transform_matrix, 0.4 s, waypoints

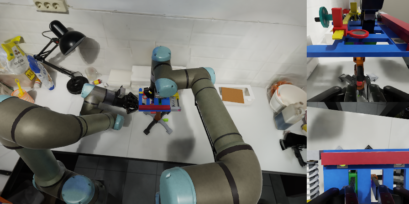R 443 -36 271, -1 4 -100, -9 100 4, 32. L 449 44 193, 9 -86 -50, -100 -10 0, 16. Camera -96 -38 1053, 56 2 -83, 6 -100 2
right matrix: -0.996 -0.091 -0.013 0.443 -0.091 0.995 0.040 -0.036 0.010 0.041 -0.999 0.271; gripper: 0.032
left matrix: 0.044 -0.995 0.086 0.449 -0.496 -0.096 -0.863 0.044 0.867 -0.005 -0.497 0.193; gripper: 0.016

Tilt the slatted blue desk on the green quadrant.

right matrix: -0.996 -0.091 -0.015 0.443 -0.092 0.995 0.042 -0.035 0.011 0.043 -0.999 0.271; gripper: 0.000
left matrix: 0.045 -0.995 0.085 0.449 -0.495 -0.096 -0.863 0.044 0.868 -0.004 -0.497 0.193; gripper: 0.000
